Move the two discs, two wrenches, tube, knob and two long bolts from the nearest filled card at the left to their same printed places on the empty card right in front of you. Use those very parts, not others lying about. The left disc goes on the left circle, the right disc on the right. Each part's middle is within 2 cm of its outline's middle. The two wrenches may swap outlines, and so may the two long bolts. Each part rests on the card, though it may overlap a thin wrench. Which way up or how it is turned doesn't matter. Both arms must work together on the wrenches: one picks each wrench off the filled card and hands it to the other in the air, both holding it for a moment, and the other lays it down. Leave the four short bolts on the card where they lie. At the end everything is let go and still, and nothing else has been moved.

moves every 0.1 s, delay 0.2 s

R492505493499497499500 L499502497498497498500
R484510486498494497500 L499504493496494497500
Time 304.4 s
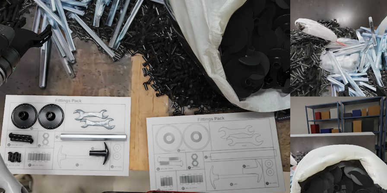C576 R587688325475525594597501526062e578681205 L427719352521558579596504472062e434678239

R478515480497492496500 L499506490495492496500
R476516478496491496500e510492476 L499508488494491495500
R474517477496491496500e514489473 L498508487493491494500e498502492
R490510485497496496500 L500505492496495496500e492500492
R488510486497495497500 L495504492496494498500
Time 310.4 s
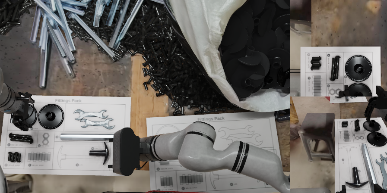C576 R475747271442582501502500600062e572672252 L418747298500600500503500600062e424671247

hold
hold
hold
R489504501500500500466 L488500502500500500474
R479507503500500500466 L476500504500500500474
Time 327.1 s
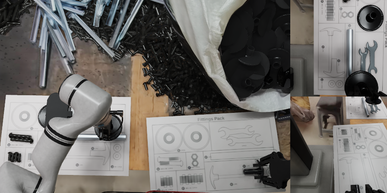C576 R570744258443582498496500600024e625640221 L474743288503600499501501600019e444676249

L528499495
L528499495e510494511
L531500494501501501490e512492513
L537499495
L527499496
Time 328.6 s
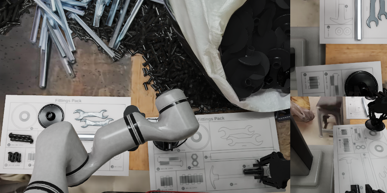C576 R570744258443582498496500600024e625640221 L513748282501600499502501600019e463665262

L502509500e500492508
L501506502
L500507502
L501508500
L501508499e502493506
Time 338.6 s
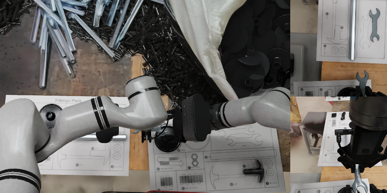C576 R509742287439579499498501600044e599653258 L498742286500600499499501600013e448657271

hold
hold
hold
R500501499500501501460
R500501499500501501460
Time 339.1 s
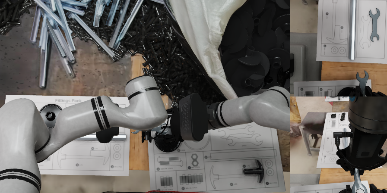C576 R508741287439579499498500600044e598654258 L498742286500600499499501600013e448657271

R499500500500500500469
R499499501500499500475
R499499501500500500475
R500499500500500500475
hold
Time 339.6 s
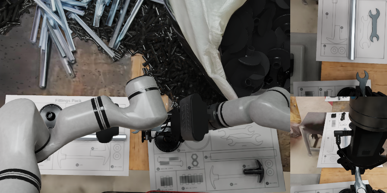C576 R508742287439579499499501600026e598654258 L498742287500600500498500600013e448657271

hold
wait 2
L500501500500500500514
L500501500500500500508
L500500500500500500506
hold
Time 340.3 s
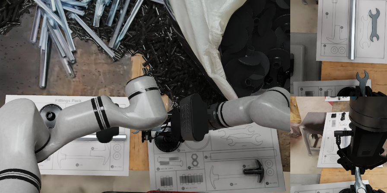C576 R508742287439579499499501600026e598654258 L498742287500600500499500600022e447657271

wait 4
L497492502
L494485502
R507501500501500500490 L482495508
R515501499502500499490 L471509512
R518501499 L469513512
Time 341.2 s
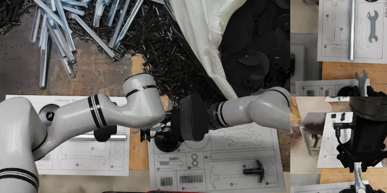C576 R509741287439579499498500600026e599654257 L496739287501600499500501600021e444656271

R524501499502500499490 L470514513
R530501498503500498490 L469515514e480507490
R536502498503500497490 L466516514e481507489
R524502499 L478511508
R525502499502501499490 L478510509
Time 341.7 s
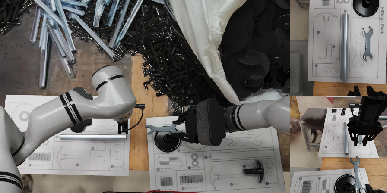C576 R521742286441581502496495600026e606652252 L480746293501600499500501600021e435658268

R529501497503500499490 L474513512
R537502498503500497490 L466516514
R524501499 L478510509
R525501498502500499490e510500483 L484507506
R532501497503500499490e512500478 L486507506
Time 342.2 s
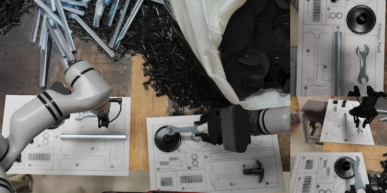C576 R535742286443582505495490599026e613649245 L468752298500600499499501600021e429659265

R539503495502501497490 L482509507
R538502496503501497490 L490505505
R538501497503500498490 L497501502
R538502496502500498490
R538504497503500498490
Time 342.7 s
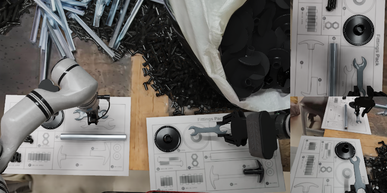C576 R551742285445583510493483598026e618647236 L463755300500600499499501600021e427659264

R537506497504500497490
R535507496503501497490
R524512499
R515517501
R505517501e492517500
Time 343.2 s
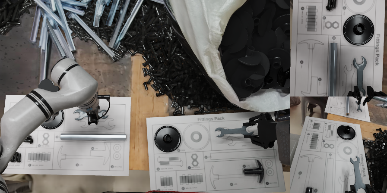C576 R569745286449585515491478597026e621647229 L463755300500600499498501600021e427659264

R502512501e493513499
R500510500
R500510500
R499508501
R498507501
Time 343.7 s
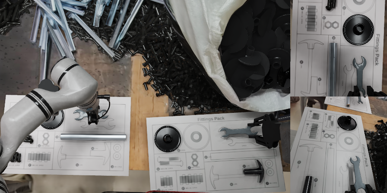C576 R571752286449585515492478597026e618652230 L463755300500600499498501600021e427658264

R499507501
R499508502
R498506502
R498503501
hold
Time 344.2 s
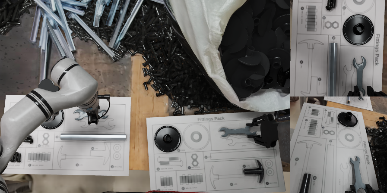C576 R571755287449585515492478597026e616654231 L463755300500600499499501600021e427658264

hold
hold
R500501499500500500514 L489504500
R500501499500500500511 L479508500
R500493498497500501510 L479513499
R500485496493501502500 L489515499
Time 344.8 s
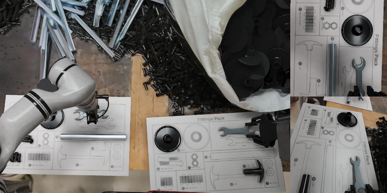C576 R570755287449585515492478597035e616654232 L459756300501600500499500600021e426659263

R501479497492501503500 L497511499
R501480496492500503500 L500507498
R501482497493501502500 L500504499
R500485498495501501500 L500504498
R501488498496500501500 L499503499
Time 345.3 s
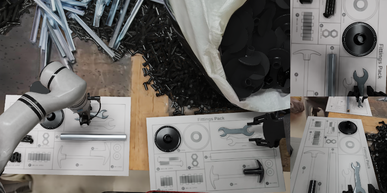C576 R570747285445583504494491599036e617650235 L456760300501600500498500600021e425660262

R500493499 L499502499
R501494500498500501500 L499502499
R500493499497501501500
R500492499497501501500
R500492499497500501500
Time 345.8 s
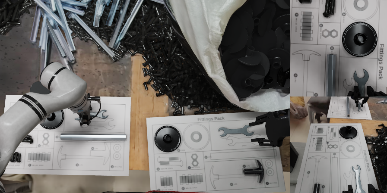C576 R570743284444583500495496600036e617648238 L456761300501600500498500600021e425660262

R501492499496500501500
R501495501
R500498501
hold
hold
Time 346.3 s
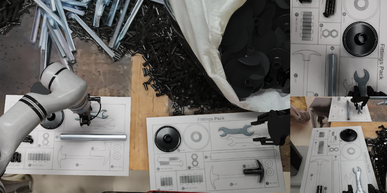C576 R570740284443582497495500600036e617647240 L456761300501600500499500600021e426660261

hold
R500500499500500500508 L500501499500500500479
R500500499500500500508 L500502499500500500479
R500500499500500500505 L500501500500500500487
L500501500500500500487
L500501500500500500487
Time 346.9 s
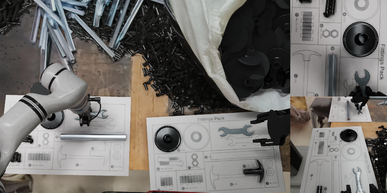C576 R570740284443582496495500600043e617646240 L456762300500600500499500600013e425660261

hold
L500489500
L500476500
R491499501 L506468499
R482499502 L511467497
R479498502501500501500 L515468496
R473498503 L520480494
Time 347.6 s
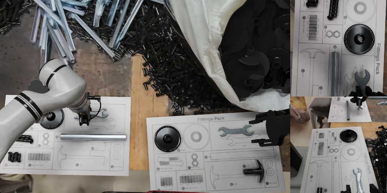C576 R567740284443582497495501600043e617647240 L459751299501600499498501600013e424658263

R466498503500501501500 L528490492
R462498503 L534494489
R474498504 L525495493e515508502
R474498504501499502500 L524496493e517509501
R468498504 L528497490
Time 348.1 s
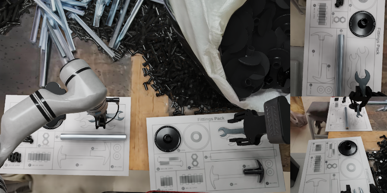C576 R552739284442581497497501600043e616648242 L471745295501600500498500600013e428657266

R460497503500500502500 L536496488
R472497503 L526497492
R473498503e492509505 L525497492
R468498504501500501500e489510508 L527496491
R459496503 L534495489
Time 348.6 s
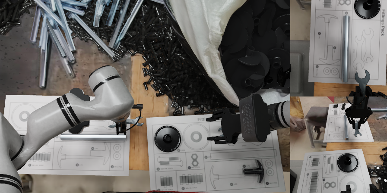C576 R539738286441580498499501600043e612650246 L484744291500600499498501600013e438660267

R472498503 L524497492
R472500503 L518498494
R470504502500500501500 L514498496
R467502502 L515497496
R474503502 L511498497
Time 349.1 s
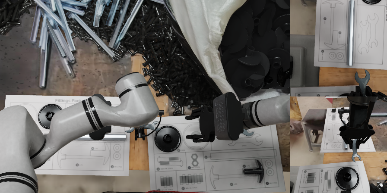C576 R523738286439579499499501600043e607653250 L496743288500600499498501600013e446660268

R483502502 L507498498
R487503501 L504499499
R489504502
R489504501
R490503501
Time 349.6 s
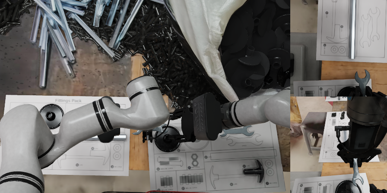C576 R514740287439579498499501600043e601656253 L499742286500600499499501600013e449660269

R492503501 Le498494504
R492503501e494506499 Le498494504
R492503501e494507499 L500498501
R492503500
R496502500
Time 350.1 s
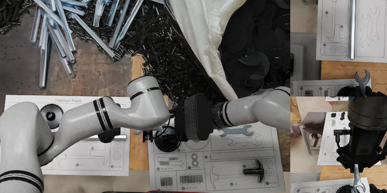C576 R510741287438579499498500600043e599657254 L499742287501600500498500600013e449659270

hold
hold
hold
hold
hold
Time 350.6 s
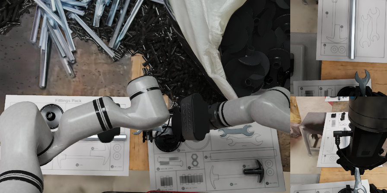C576 R509742287438579498498501600043e597658254 L499742287500600500499500600013e449659270

hold
R500500500500500500460
R500500500500500500460
R500500500500500500469
R500500500501501500481
R500500500501501500481
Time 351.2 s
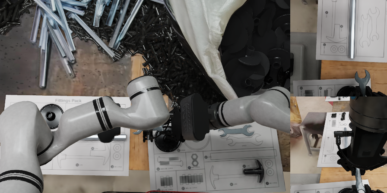C576 R509742287439579498498501600020e597658255 L499742287501600500498500600013e449658270

R500500501500500500481
hold
hold
hold
hold
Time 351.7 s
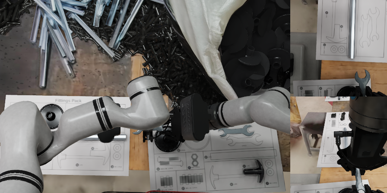C576 R509742287439579498499501600020e597658255 L499742287500600500498500600013e449658270

L500501500500500500520
L500501500500500500520
L500500500500500500517
hold
hold
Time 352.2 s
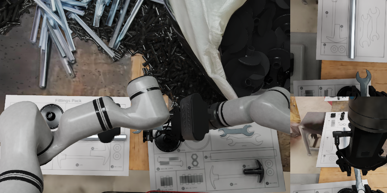C576 R509742287439579499499500600020e597658255 L499742287501600500499500600032e448658270

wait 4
L497492501
L494484501
R509500498 L480491505500500499500
R517501497 L468501508
R520502497 L464507509500499499500
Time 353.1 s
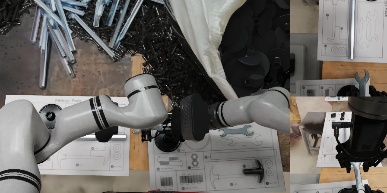C576 R509742287438579499498500600020e599658254 L496738287502600500500500600032e444658270

R525501496 L466507508
R531500494500500499490 L464507507500499498500
R537502494 L463507508500499498500e468504484
R525501496500500499490 L474505506e479504488
R526502495 L474506505500499499500
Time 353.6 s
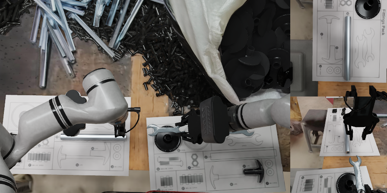C576 R523742285439579499498500600020e605656249 L479742290504600499501501600032e430658265

R531502494500499499490 L470506507500500498500
R539503494 L461507508500499498500
R527502496 L473505506
R527502495500501498490 L473505505
R531501494 L471506507500500498500
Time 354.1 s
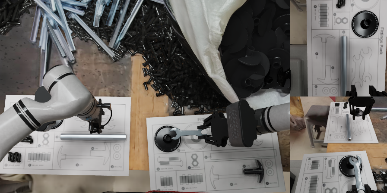C576 R537743284441580498497500600020e611654243 L464745293506600499501501600032e419658259

R537502494 L462507508500500498500
R526502495499500499490 L473505506
R526502495 L474505505e491501490
R530501495500500499490e505500489 L471506507500500498500e491501489
R539502493 L463508506499499498500
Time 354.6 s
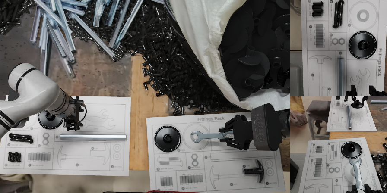C576 R550743282441581498496500600020e615652238 L451747296510600500503500600032e412656254

R525502493 L475505505
R526503495499500498490 L483503504
R530503495 L486502504
R537504495 L481503504501499499500
R523502495 L488502503
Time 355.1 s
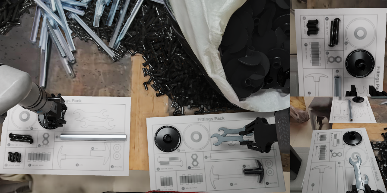C576 R567745280444583498495500600020e616651235 L438750298511599499503501600032e410656252

R514510498 L494501501
R511516500500500499490
R509516501
R505511501
R501510501
